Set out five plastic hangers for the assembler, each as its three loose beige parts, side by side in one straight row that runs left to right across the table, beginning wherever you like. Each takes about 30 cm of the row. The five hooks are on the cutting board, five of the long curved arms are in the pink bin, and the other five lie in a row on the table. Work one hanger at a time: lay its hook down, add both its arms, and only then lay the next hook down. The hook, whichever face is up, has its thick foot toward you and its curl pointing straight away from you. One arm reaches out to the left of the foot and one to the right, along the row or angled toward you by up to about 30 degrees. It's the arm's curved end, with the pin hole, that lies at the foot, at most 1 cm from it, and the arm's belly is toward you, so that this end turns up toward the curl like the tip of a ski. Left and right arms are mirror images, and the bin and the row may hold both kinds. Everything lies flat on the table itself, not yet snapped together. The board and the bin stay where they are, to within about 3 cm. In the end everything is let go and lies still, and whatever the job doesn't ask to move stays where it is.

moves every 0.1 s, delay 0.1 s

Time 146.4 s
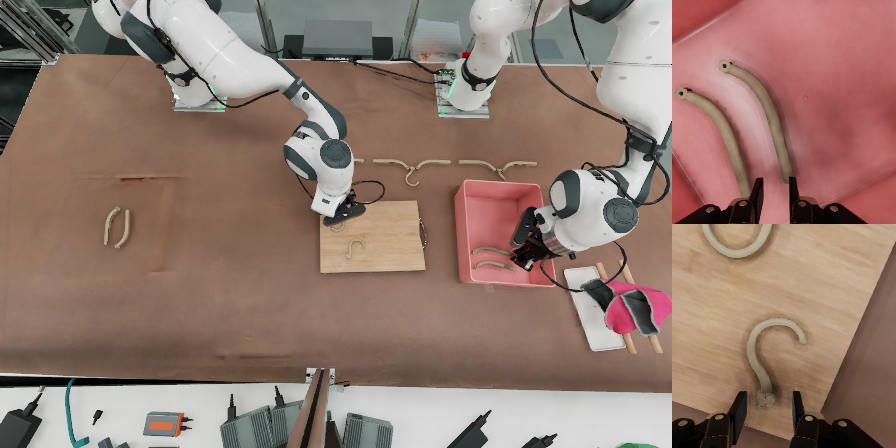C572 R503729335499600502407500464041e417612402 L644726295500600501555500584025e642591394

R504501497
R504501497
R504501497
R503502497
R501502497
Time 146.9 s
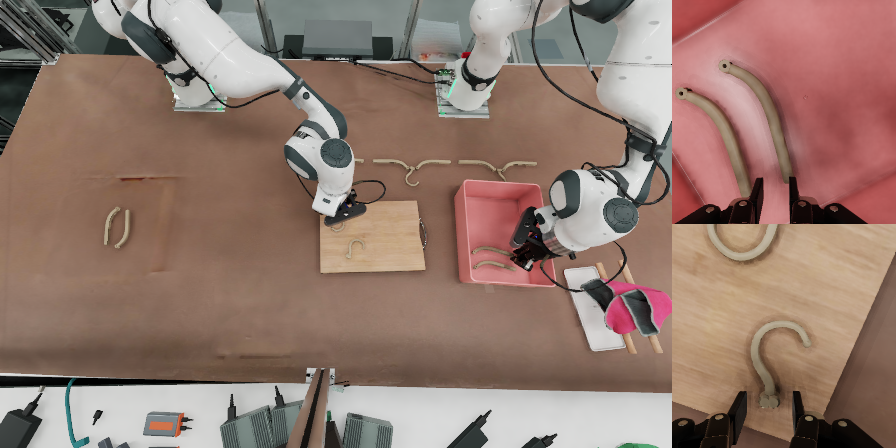C572 R503729335500600501407500463041e417613402 L644726295500600501555500584025e642591394

R500501498
hold
hold
hold
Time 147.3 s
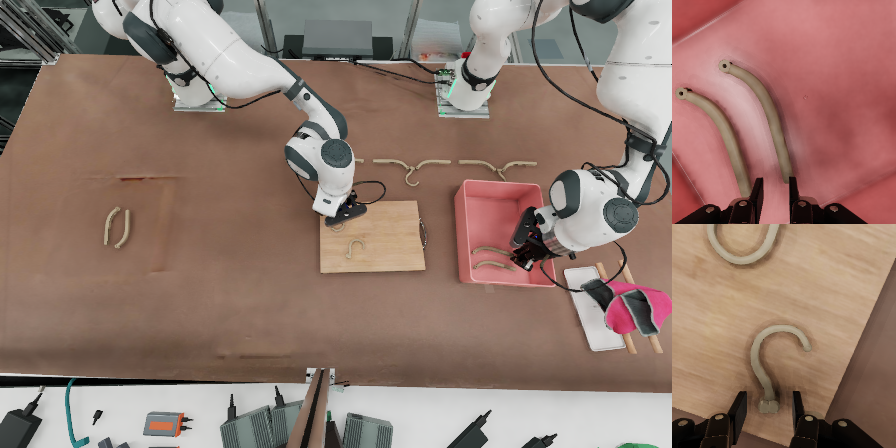C572 R504729334500600500407500463041e418613402 L644726295500600501555500584025e642591394

hold
hold
R500500501501500500460
R500500501501500500460
R500500501501500500460
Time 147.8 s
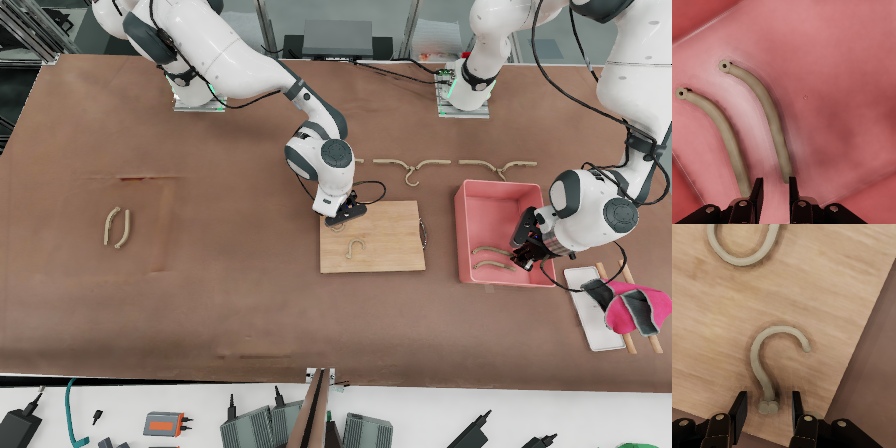C572 R504729334500600500407500463033e418613402 L644726295500600501555500584025e642591394

R500500501501500500475
R500497501501500500483
R500494501501500500483
R496489503501500500483
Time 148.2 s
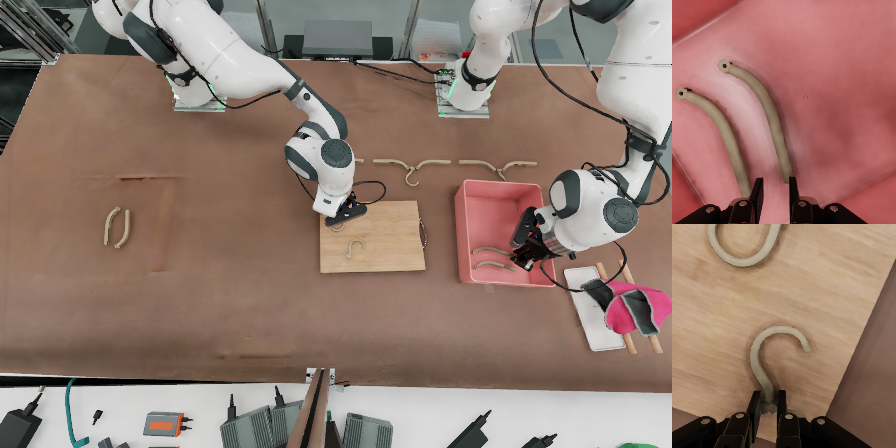C572 R504729334500600500407500463018e418613402 L644726295500600501555500584025e642591394

R492484506
R480482513501501501490
R470479519501502501490
R457481526501503501490
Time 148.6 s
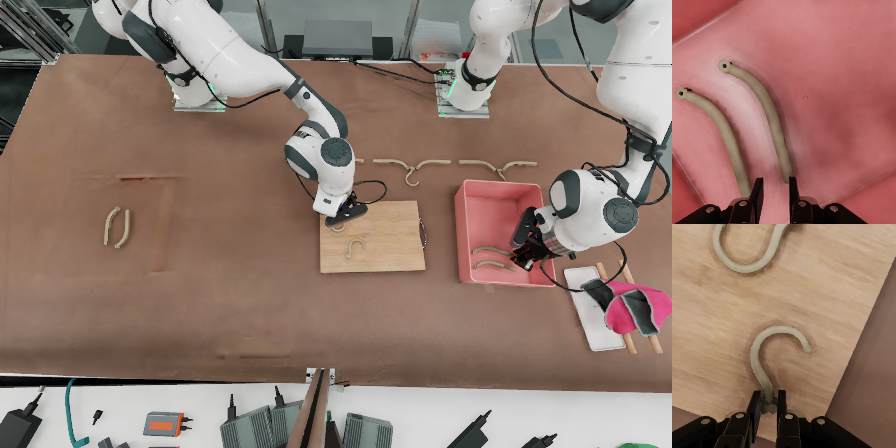C572 R504727333500600499407500463018e417611402 L644726295500600501555500584025e642591394

R449484531501504500490
R444487535501505500490
R442489538502506500490
R443490539502506500490
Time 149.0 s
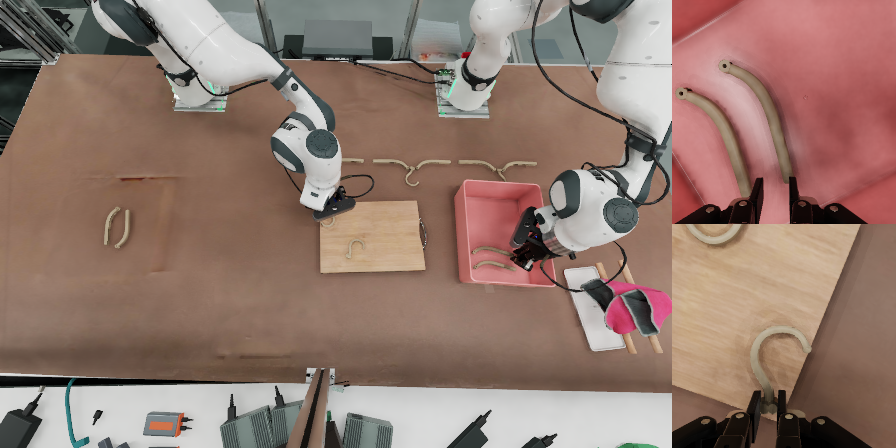C572 R494725337499600499407499463018e412602405 L644726295500600501555500584025e642591394

R444491540502507499490
R446491540501507499490
R447490541501507498490
R447490541501507498490
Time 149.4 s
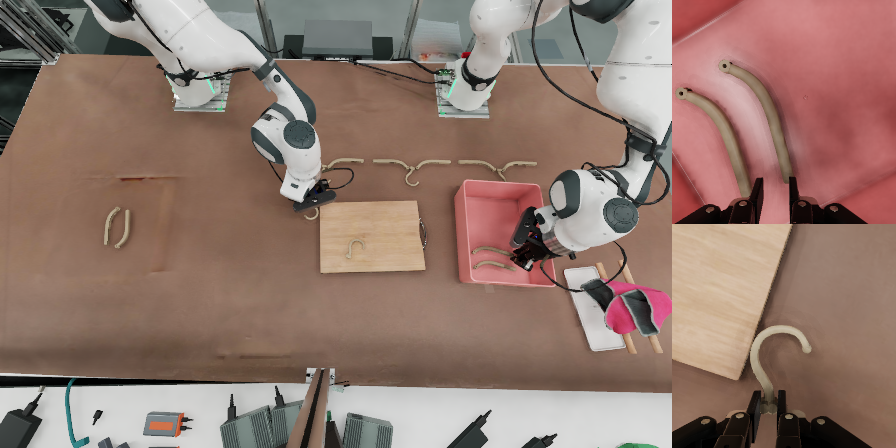C572 R481725343498600499406498465018e406593408 L644726295500600501555500584025e642591394

R447489540501508498490
R446489539501508499490
R446489539501508499490
R447489539501507499490
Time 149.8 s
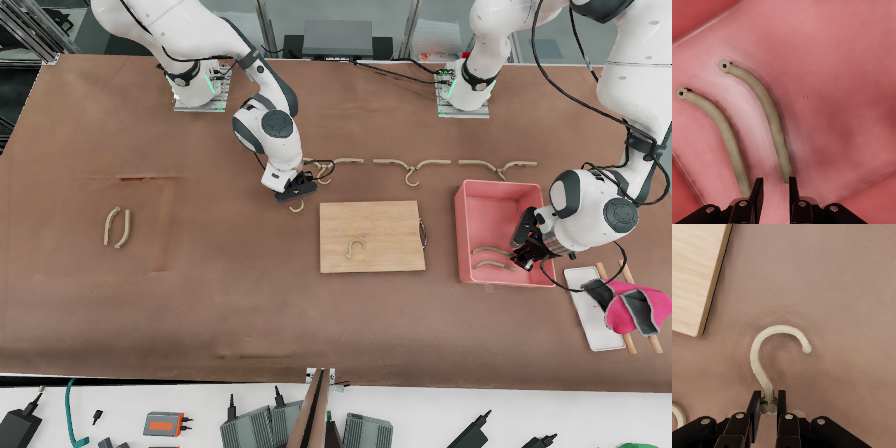C572 R468725351499600500405498468018e400585413 L644726295500600501555500584025e642591394

R447489538501507498490
R447489538500507498490
R447489537500507498490
R447489537500506498490
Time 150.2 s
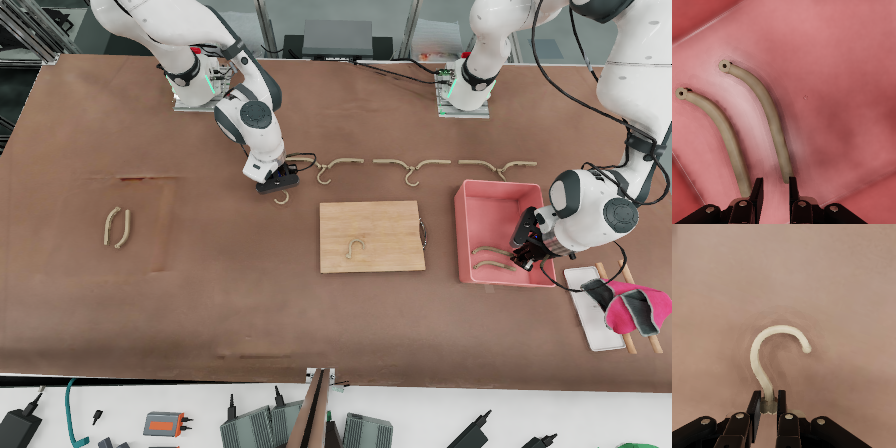C572 R456725357498600500404499473018e394579418 L644726295500600501555500584025e642591394

R447489537500506498490
R447489536500505499490
R447489536499505499490
R447489536499505499490
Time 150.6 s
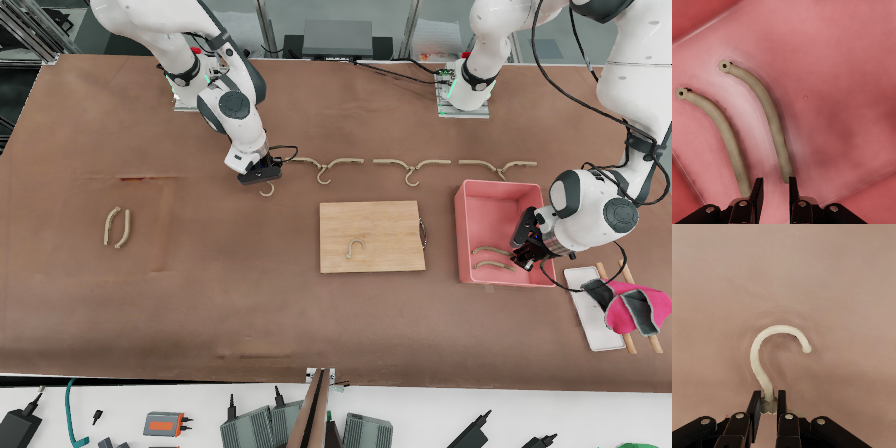C572 R444725365499600501403499476018e389574424 L644726295500600501555500584025e642591394

R447489535499505498490
R447492534499505498490
R448494532499505499490
R459495526498504499490
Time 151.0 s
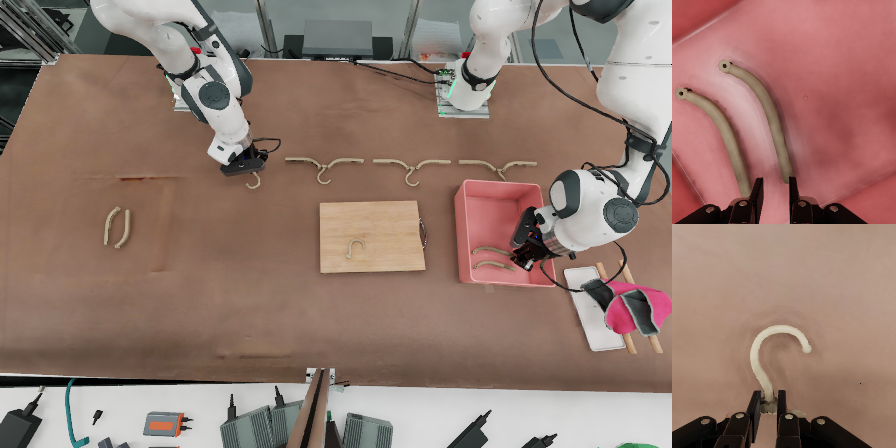C572 R432725372499600502402499479018e385571429 L644726295500600501555500584025e642591394

R464499524498504499490
R470501521498504498490
R472502519499504499490
R475504517499503499490
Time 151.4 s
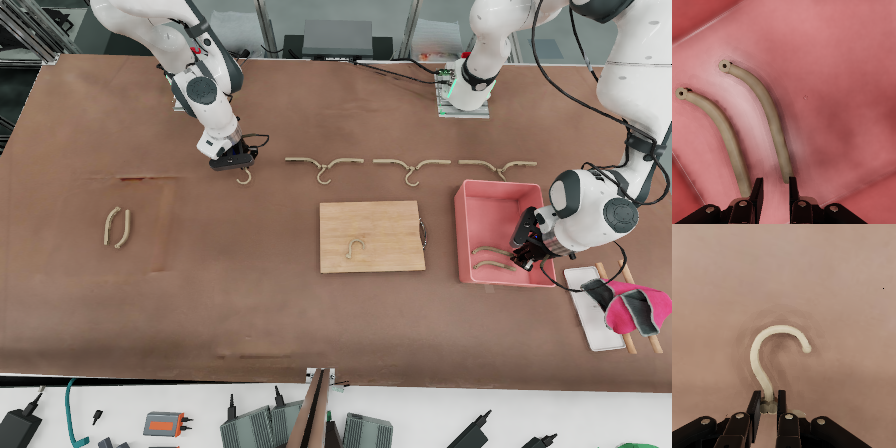C572 R424727376499600501402499481018e383569432 L644726295500600501555500584025e642591394

R478503514499503499490
R481504512498502499490
R484503511
R486504510
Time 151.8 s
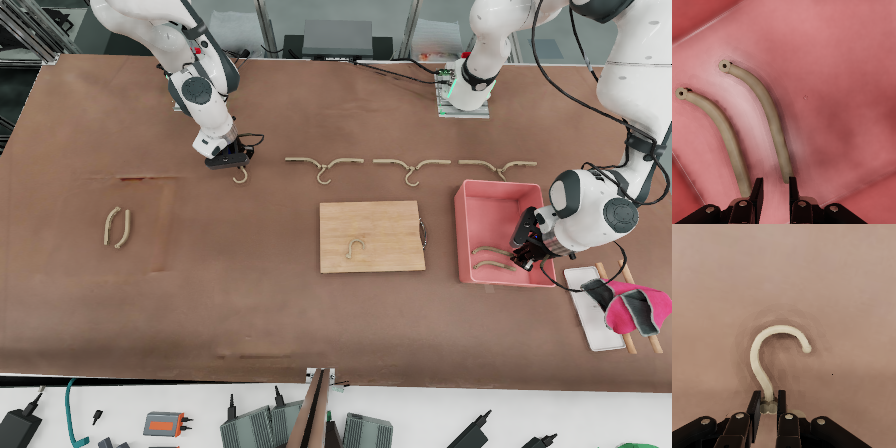C572 R421729378499600501402500483018e383569432 L644726295500600501555500584025e642591394

R487506509
R488507508
R488508508
R489508508
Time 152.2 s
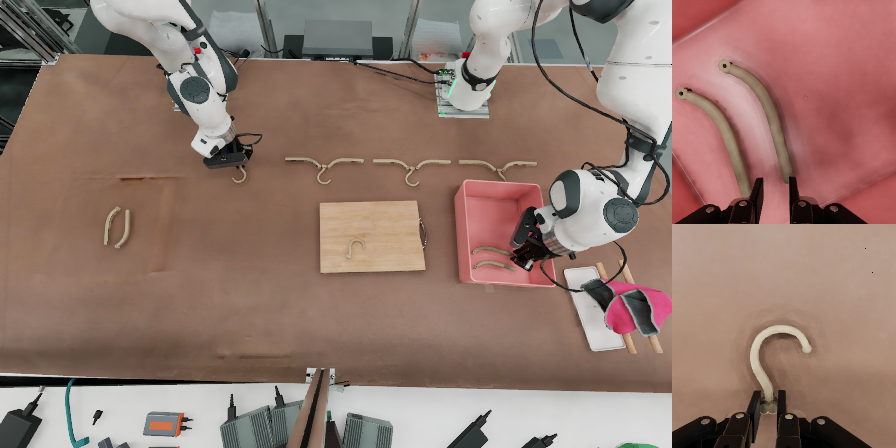C572 R419730379500600501401500483018e383569431 L644726295500600501555500584025e642591394

R490506508
R491504508
R492502508
R492501507
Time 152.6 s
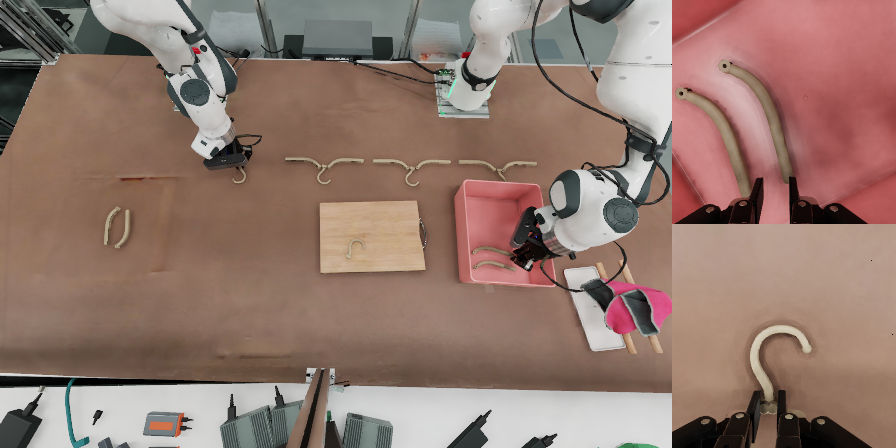C572 R419732379500600501402500482018e383570430 L644726295500600501555500584025e642591394

R493500507
R495499505
R496498503
R497497502
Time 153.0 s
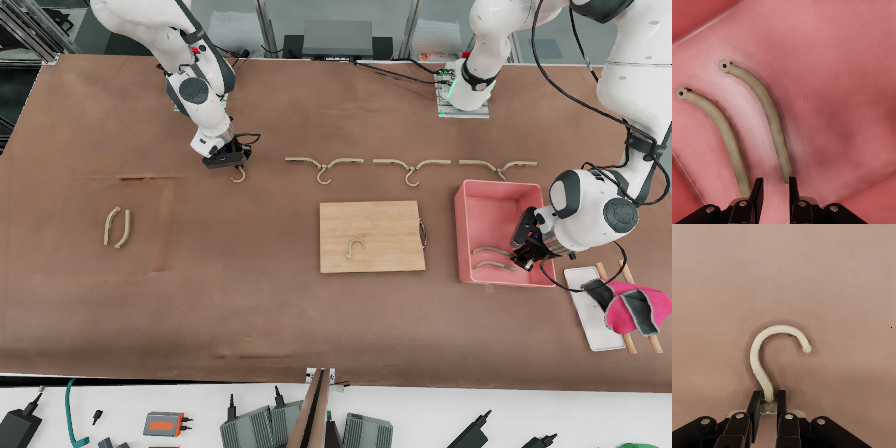C572 R418733381500600500401500483018e383570430 L644726295500600501555500584025e642591394

R497497501
R497497501
R497497501
R498497501
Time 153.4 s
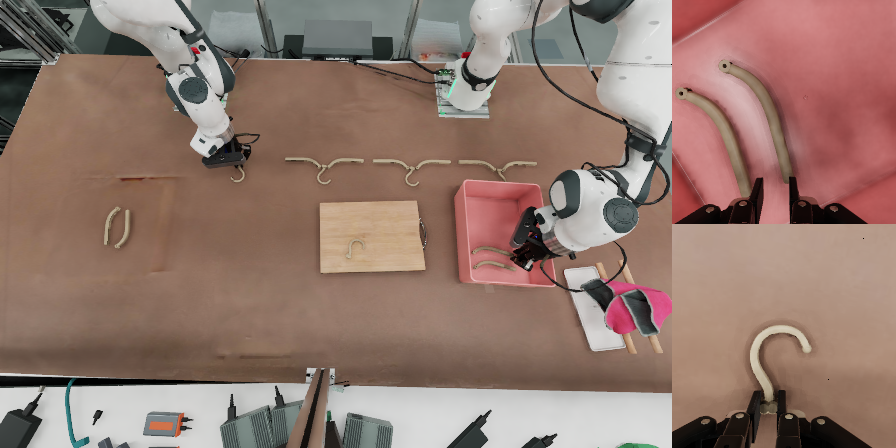C572 R417733381500600500401500484018e383570430 L644726295500600501555500584025e642591394

R499497501
R501497500
R502497499
R502498499
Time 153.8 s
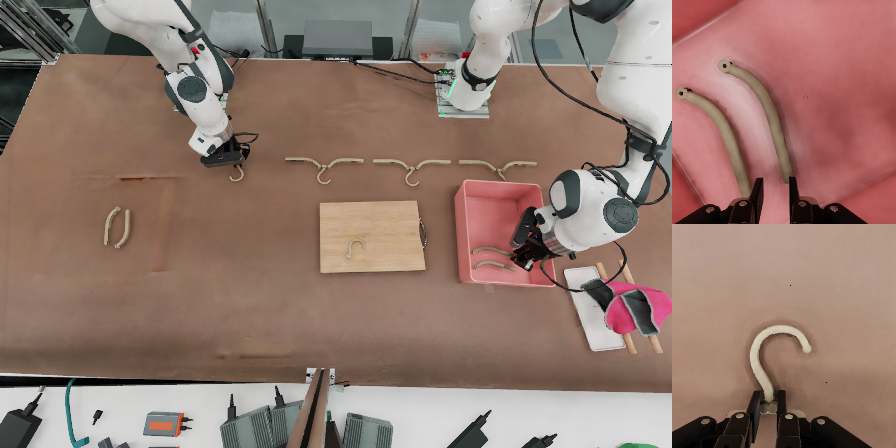C572 R416733381500600500401500484018e382570430 L644726295500600501555500584025e642591394

R502499500
hold
hold
hold
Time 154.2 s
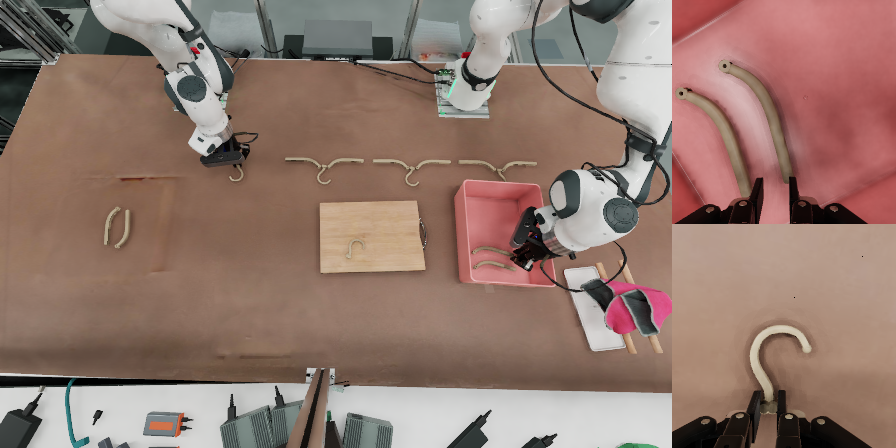C572 R416732381500600500401500484018e382570431 L644726295500600501555500584025e642591394

hold
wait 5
L497500503500495500511
L495501506500490500511
L492501509500485500509
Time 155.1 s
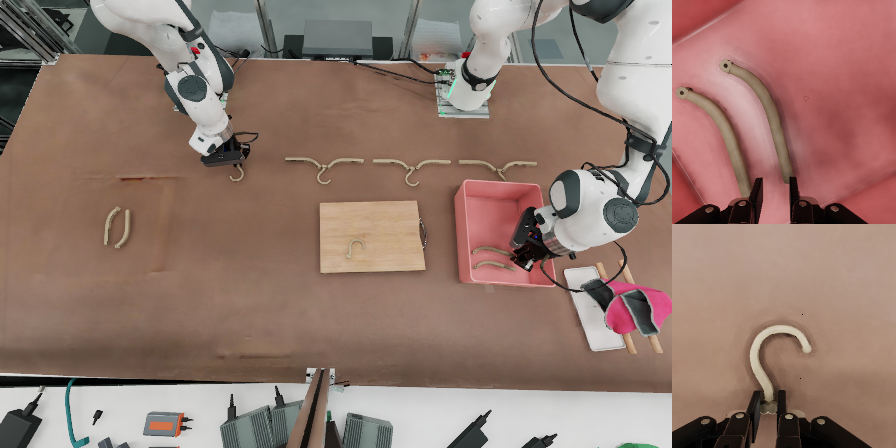C572 R417732381500600500401500484018e382570431 L644726295499600501553500585030e641591394

L490502513500482500500
L490503514500483499500
L491504514499485499500
L495502511499490500500
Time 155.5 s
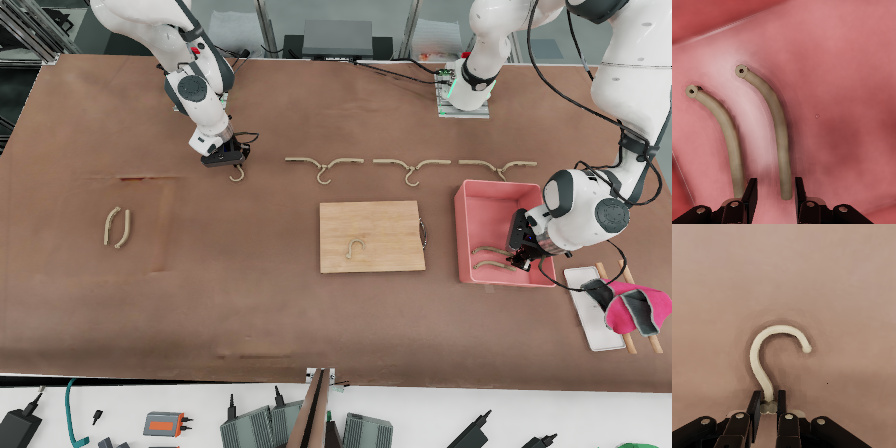C572 R417732381500600500401500484018e382570431 L642728297500600502539499592035e640591393

L498502509499495500500
L500503506
L501504505
L500506504
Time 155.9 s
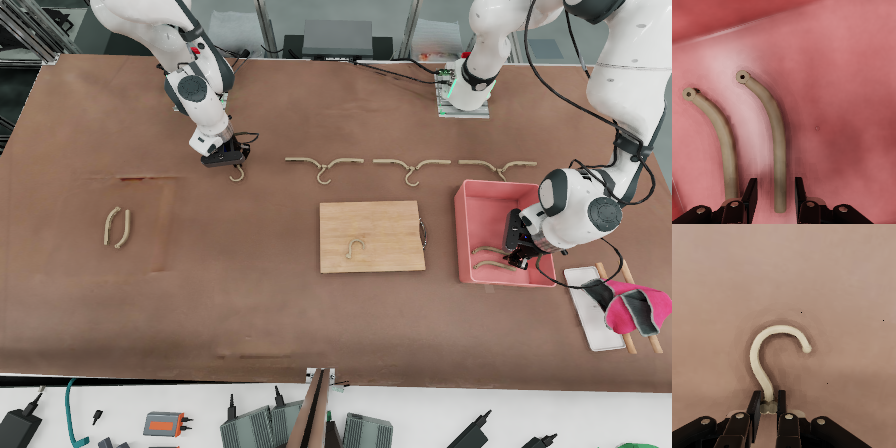C572 R417732381500600500401500484018e382570431 L641729298500600502534498594035e639591393

L500507503
L500508502
L500507501
L499507501
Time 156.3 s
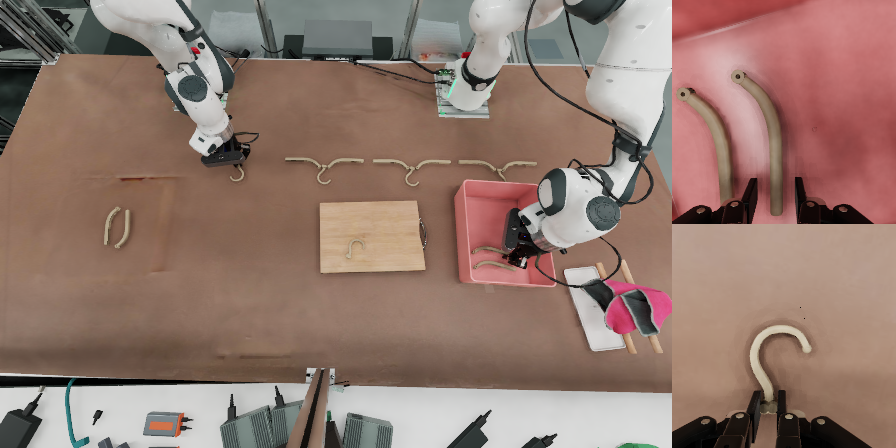C572 R417732381500600500401500484018e382570431 L641730299500600502533498594035e639591393

L499507500
L499507500
L499506499
L500506499
L500506500
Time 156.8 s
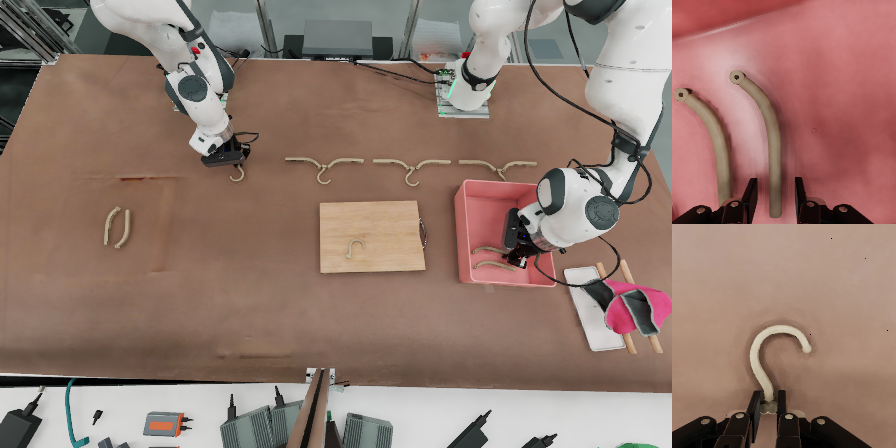C572 R417732381500600500401500484018e382570431 L641731299500600502533499594035e639591393

L500504500
L500502500
hold
hold
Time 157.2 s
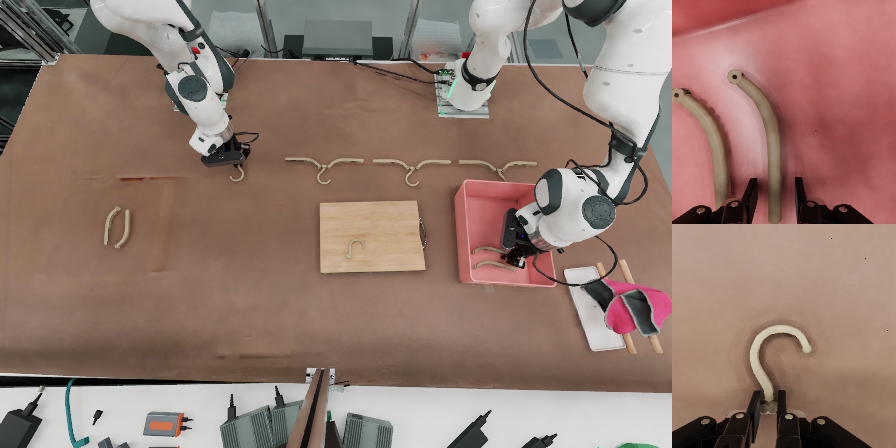C572 R417732381500600500401500484018e382570431 L641732299500600501533499594035e639592393

hold
R500501500500501500530 L500499499500500500465
R500501500500501500530 L501499499500500500465
R500500500500500500530 L500499499500500500468
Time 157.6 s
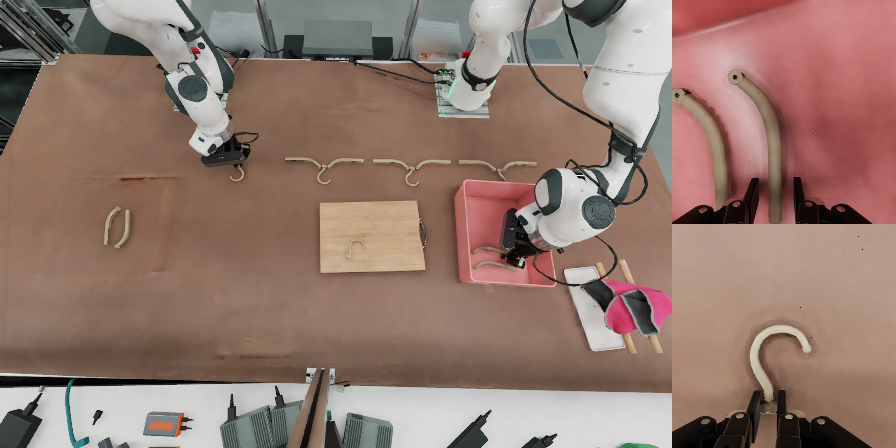C572 R417732381500600500401500484022e382570431 L641732299500600501533499594024e639592393

R500498500500500500521 L500499499500500500484
R499495500500500500509 L501496499500500500489
R499493500 L501493499500500500489
R496487497 L499486500500500500489
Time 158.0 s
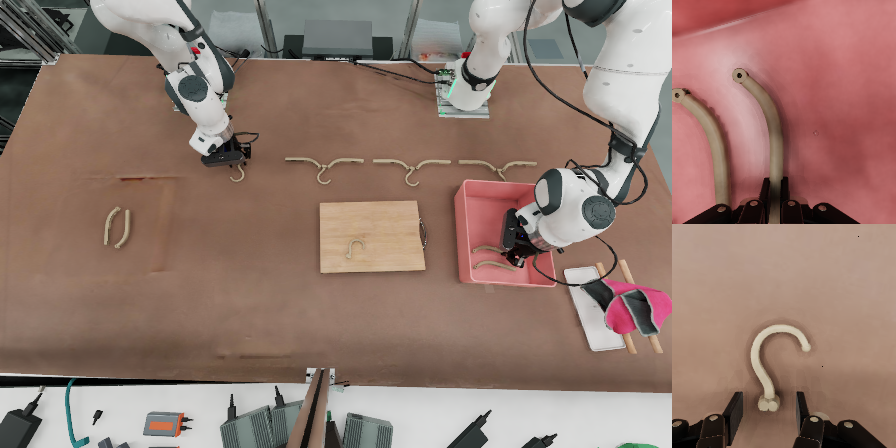C572 R417732381500600500401500484048e382569431 L641732299500600501533499594011e639592393

R493480495 L498479500
R484473489 L494468503
R475468484 L489459506
R464470478499499499488 L483452512501499500490
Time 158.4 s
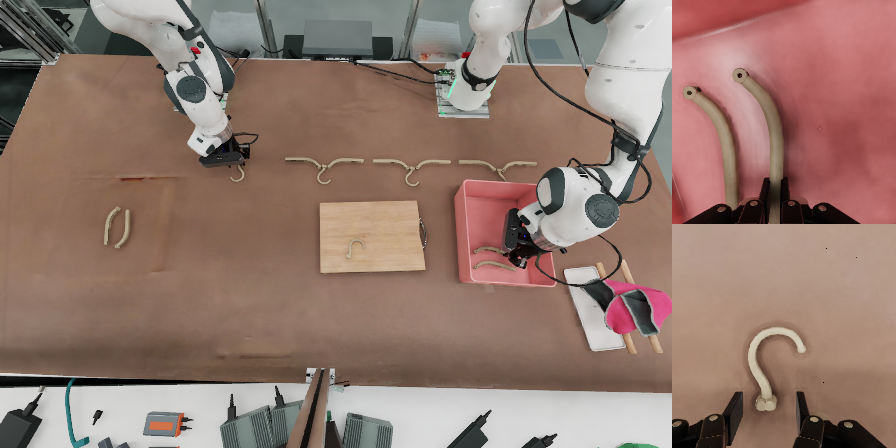C572 R416730380499600501401499485048e381569433 L640729298500600499533501594011e638590394

R457474474499499499488 L479448517
R454480473499499499488 L477448521
R454486473 L475450525503499501490
R456490474 L474452527503498501490
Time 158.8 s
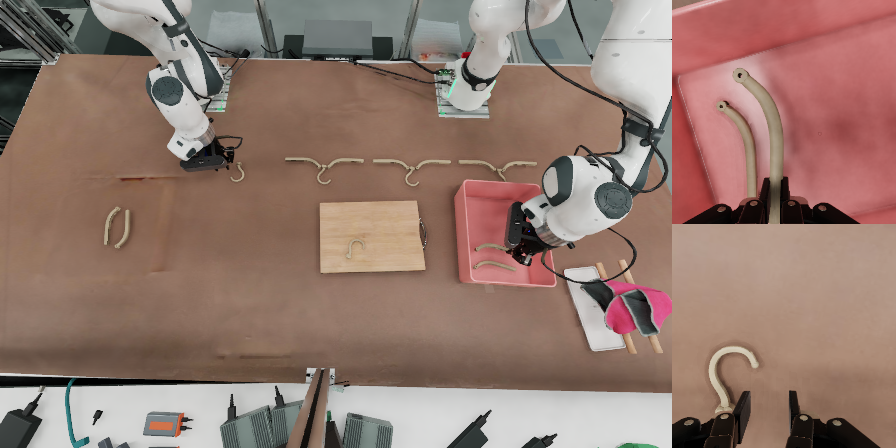C572 R405725372499600501401499485035e377567437 L635716298501600498532501595011e636584400

R457492474 L473454527503498501490
R457493474 L467466529502498501490
R457495473 L462476531
R458497472 L458486533502498501490
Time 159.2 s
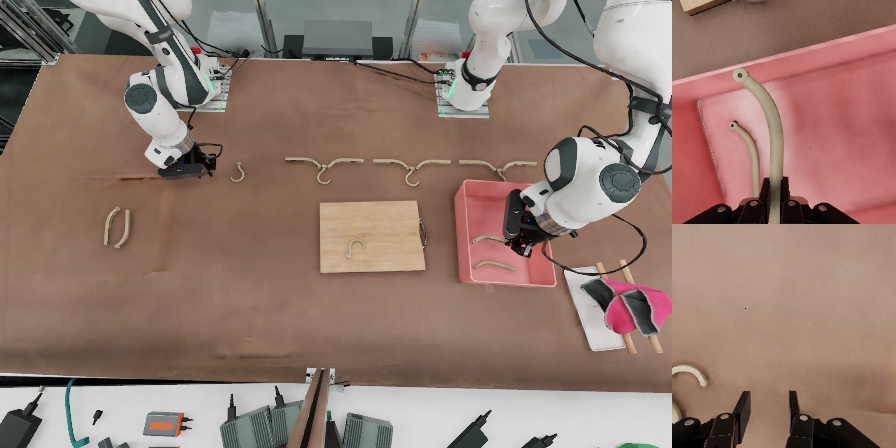C572 R392723365498600500401498485035e374567436 L628705301501600498531501595011e633578407

R458499472 L456492534503498501490
R458502471501498498500 L455494534502498501490
R458503471 L456494532502498501490
R458504470 L457493531
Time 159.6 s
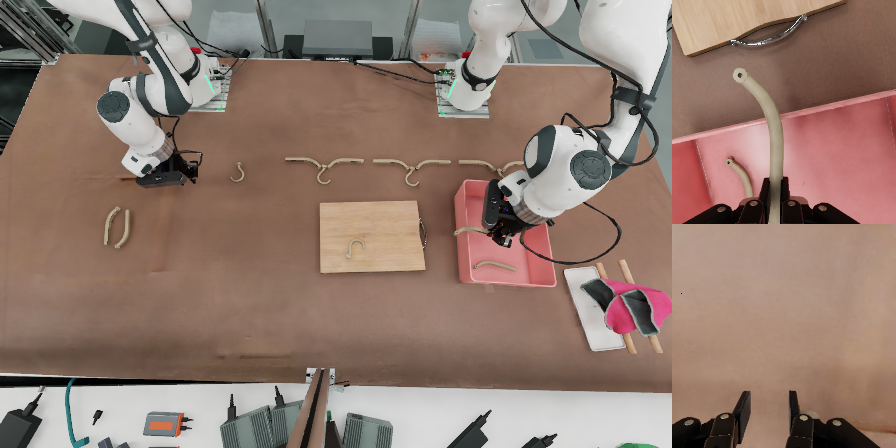C572 R380721357499600499401498484035e371568433 L614704308501600500529500596011e629576411

R458504470 L458492530501498501490
R458504470 L459492529
R458504470 L458493529500497501490
R457504470 L458494529
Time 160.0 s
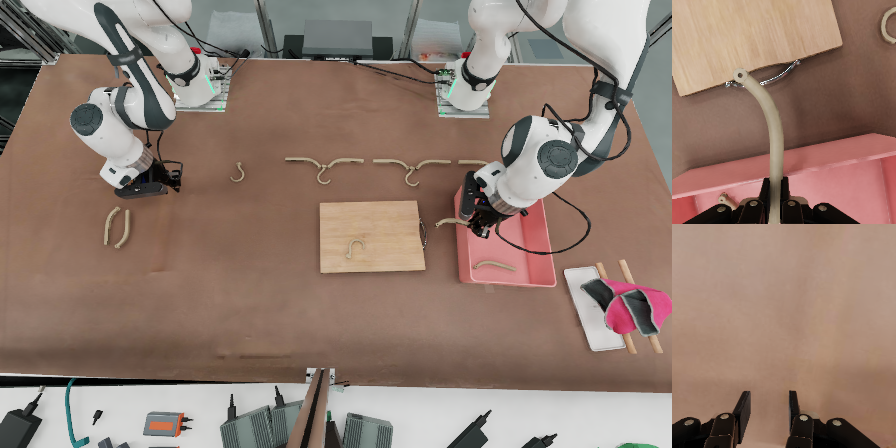C572 R367721349498600500401498484035e369569428 L601704314500600501527499596011e626574414

R458504470 L458494529
R457504470 L459496528500498500490
R457504470 L459497527
R457504470 L460499526499498500490
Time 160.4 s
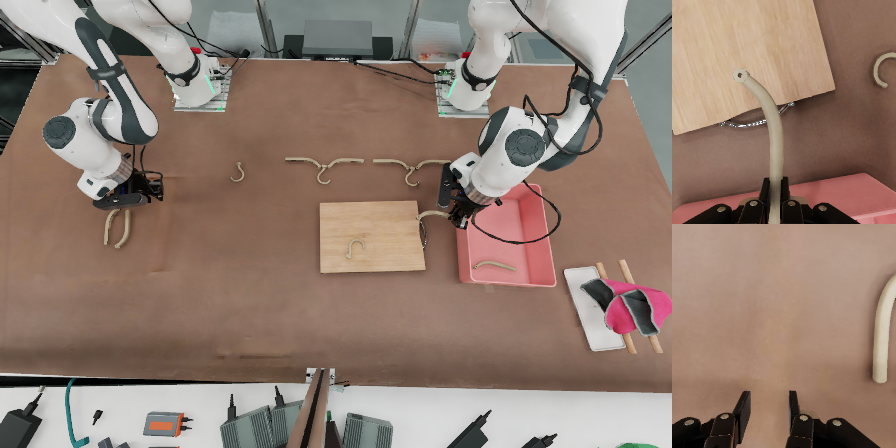C572 R355721341498600500401498484035e367572423 L588704321500600501525499597011e623573416

R457505469 L460500526
R457507469500498498500 L461500526499498500490
R458508469500498498500 L463500525
R464511474500498498500 L462501524499498499490
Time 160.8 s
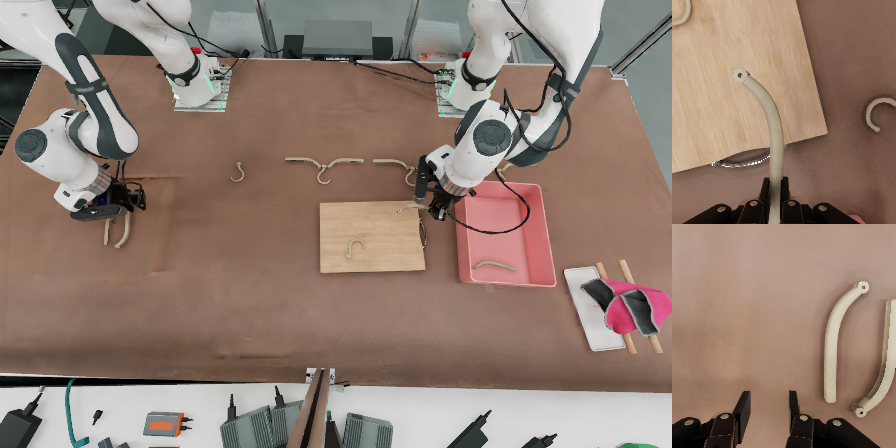C572 R343721333498600500401498484035e364575417 L574706328499600501522499597011e619573417

R470514477 L461501523
R475515481500498497500 L462503521
R480514485500499497500 L461504521499499499490
R483512487 L461506520
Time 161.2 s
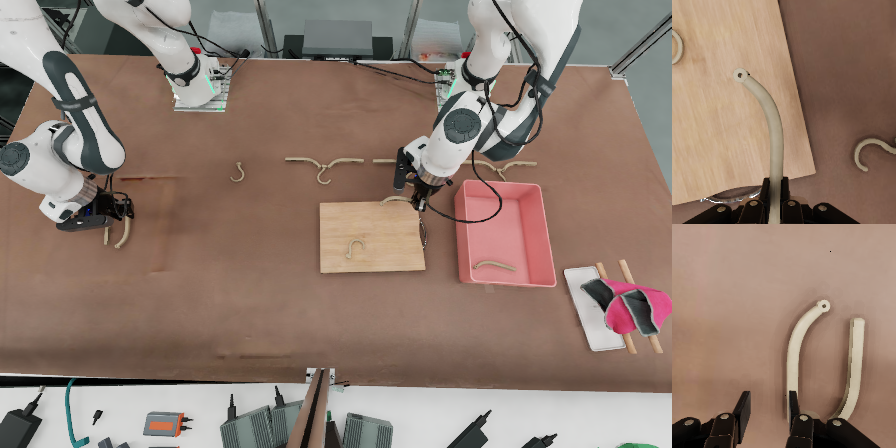C572 R334724327498600500401498483035e361579411 L562706334499600501520499598011e616573418

R486510489 L461508518
R490507492 L459510517499499499490
R494505494500498497500 L457510516
R496503496500498497500 L456509515500499500490
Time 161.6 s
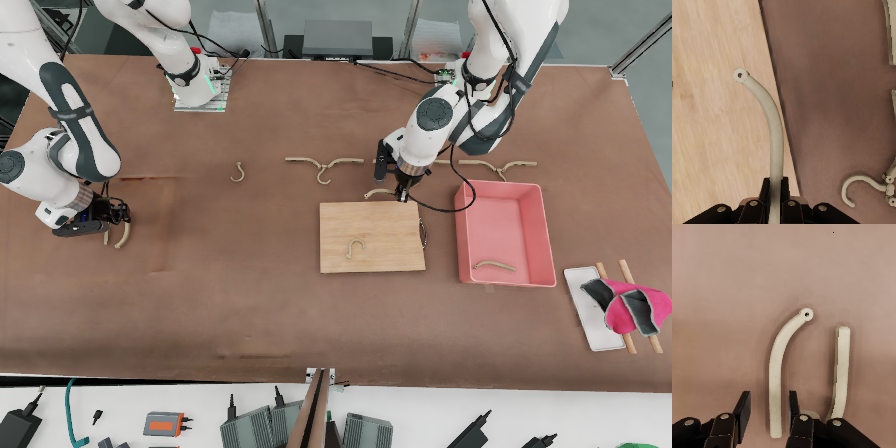C572 R331726325498600501401498483035e360582408 L550708341500600501518499598011e613574419

R498502497499499497500 L454509513
R498502498 L454508512500499500490
R498503498 L455509511
R497503499 L454509512500499499490
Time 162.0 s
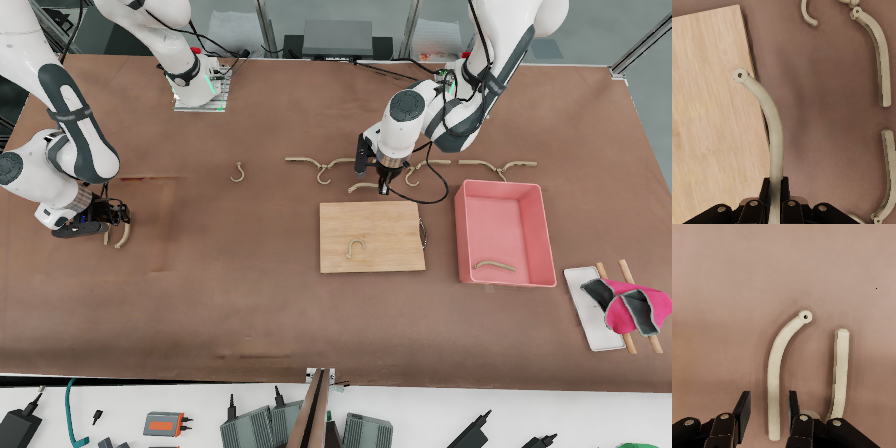C572 R330727324499600501401499483035e360582408 L538710348499600500516500599011e609576417

R498502498 L453509513500499499490
R500502498 L454508513
R501501498 L454508514501499499490
R502500499 L454508514
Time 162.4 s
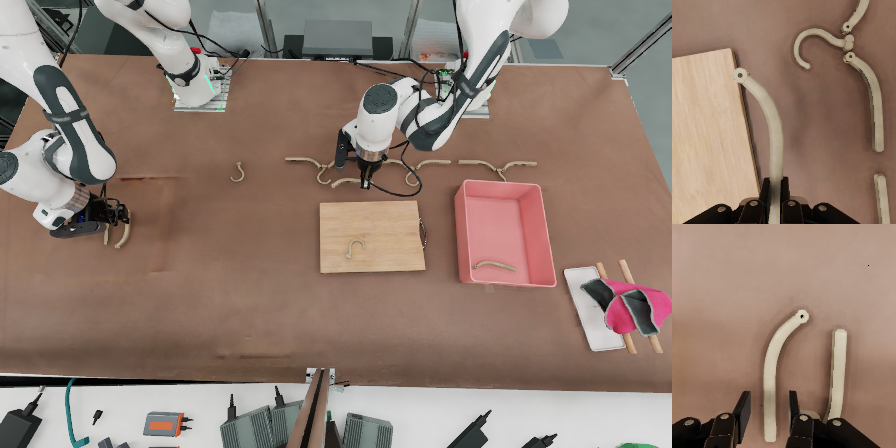C572 R330727324500600500402500482035e359582407 L525712353499600500514500599011e603579415

L456508513501498498490
L455508513
L455507514
L456507514501499498490
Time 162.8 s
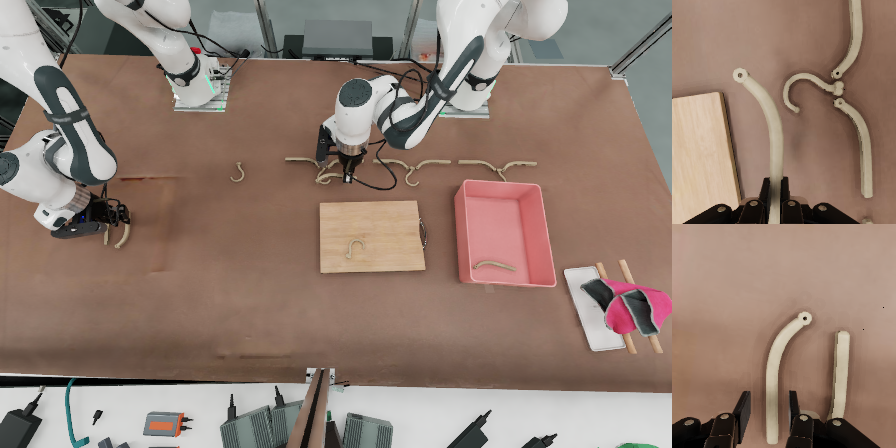C572 R330727324501600500402501482035e359583407 L512714359498600500512500599011e597582414

L455507514
L455507513500498498490
L456507512
L455508513
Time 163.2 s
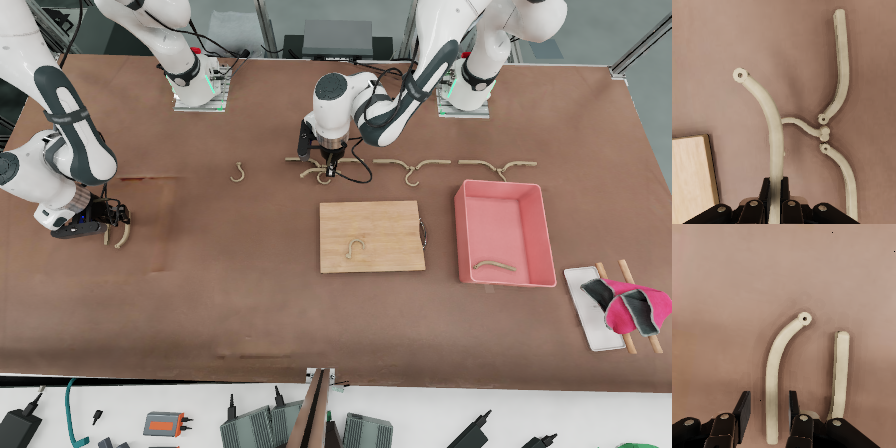C572 R330727324501600500402501482035e359583407 L499716365498600500510500599011e591587413

L454508513501498498490
L455508512501498498490
L455508511500498498490
L454508510
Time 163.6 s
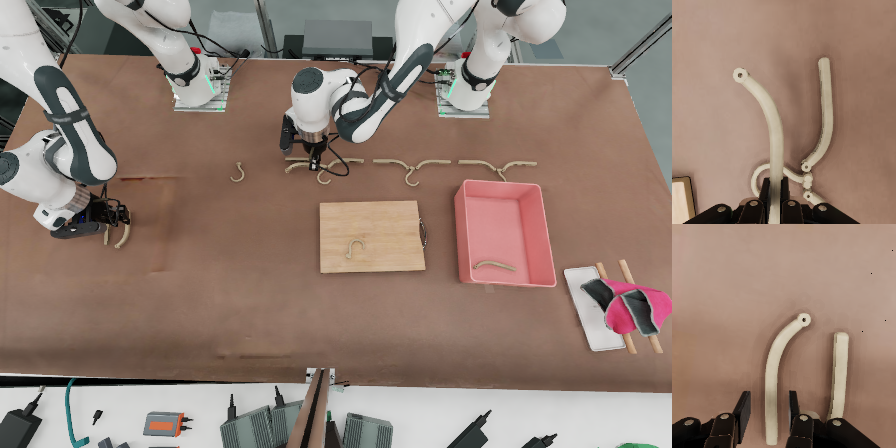C572 R330727324500600500402500482035e359583407 L486718372498600501508500600011e584593412

L456508510500498497490
L455508510500498497490
L454508509500498498490
L454508508
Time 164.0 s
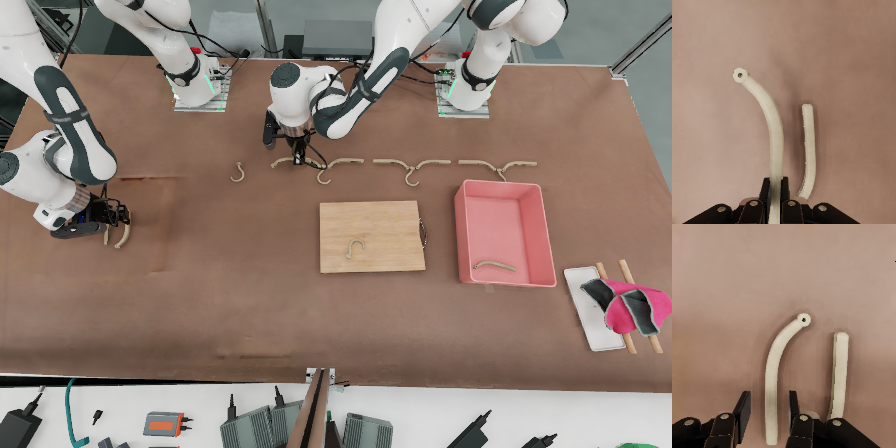C572 R330727324500600500402500482035e359583407 L474720378498600501506499600011e576600413

L454510508499498498490
L454511508499498498490
L456512508499498498490
L468509503
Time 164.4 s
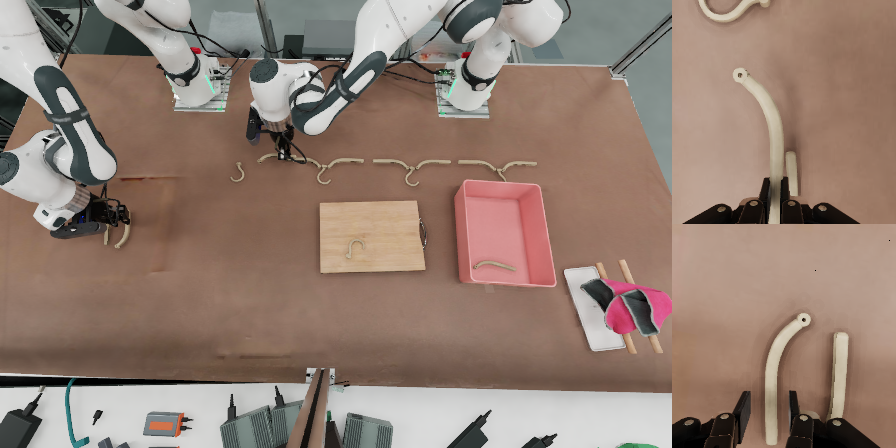C572 R330727324500600500402500482035e359583407 L461722384498600501505499600011e568609415

L473511500
L478511497
L480509495499498498490
L483510495
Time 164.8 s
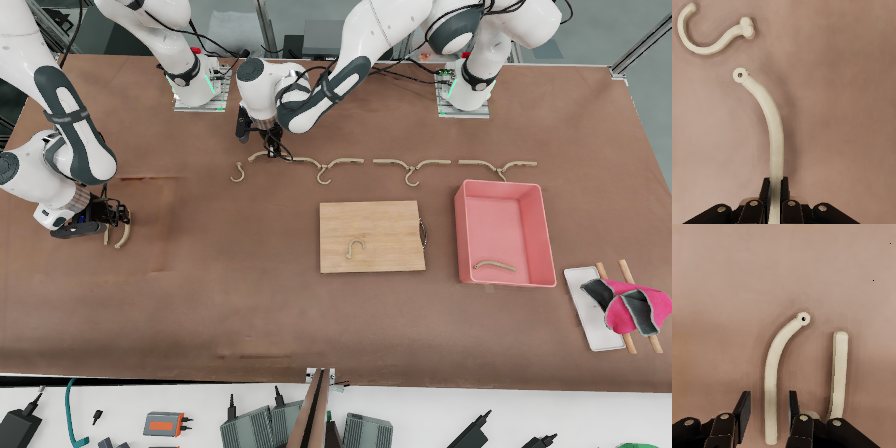C572 R330727324500600500402500482035e359583407 L453725387499600501504499600011e563618418

L485510495
L489510495
L492508494
L495507493
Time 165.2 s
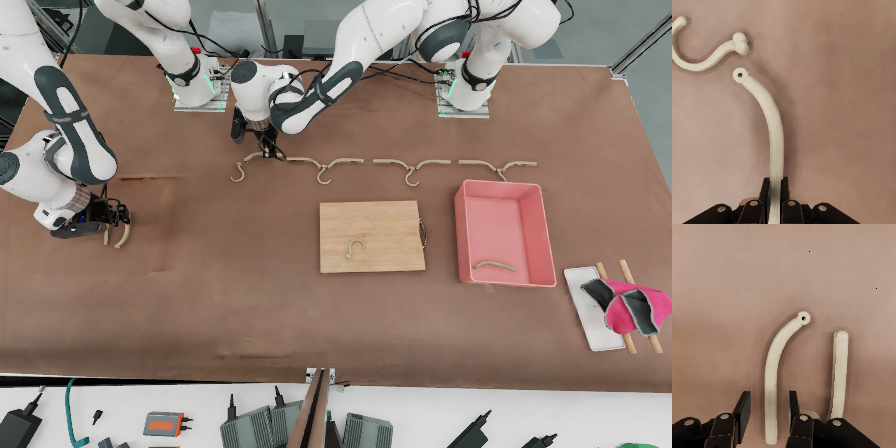C572 R330727324500600500402500482035e359583407 L448728389499600501504499600011e559624419

L496507492
L497506492
L498505492
L499505492
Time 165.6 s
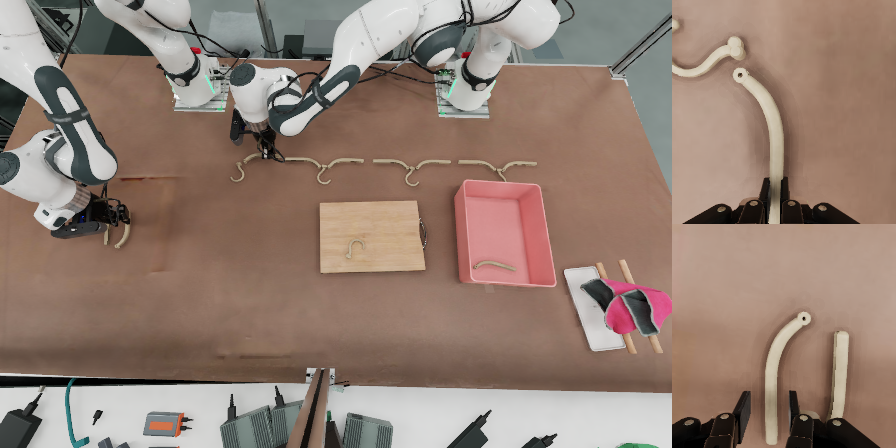C572 R330727324500600500402500482035e359583407 L447731389499600501503499600011e558628420

L500503492
L501501491
L501500491
L501499491
